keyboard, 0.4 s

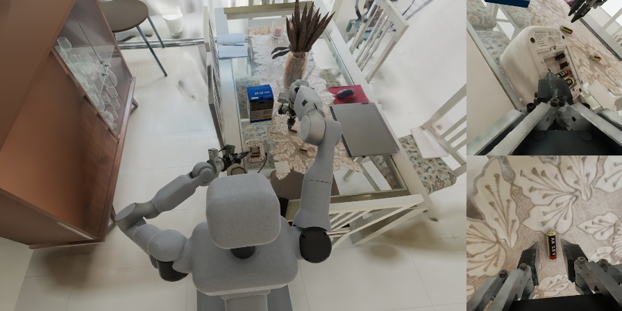R 288 1083 862, 4 99 13, 34 -14 93, 29. L 49 1085 694, 70 38 61, 71 -47 -53, 0. Camera 1143, -2 85 53, 100 3 0

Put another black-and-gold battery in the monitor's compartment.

R> d2 f7 w1 e1 x4
